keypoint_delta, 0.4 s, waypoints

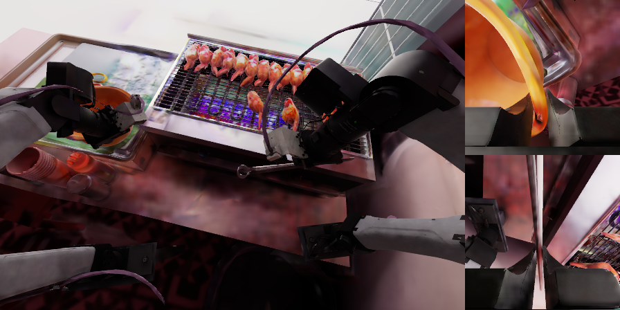R 211 393 170, -17 99 -4, -15 1 99, 8. L -353 476 275, -4 93 38, 51 34 -79, 15. Camera 702, 5 90 43, 100 -5 0

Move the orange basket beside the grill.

R500500500499500508501500492 L499449499491486536507493510
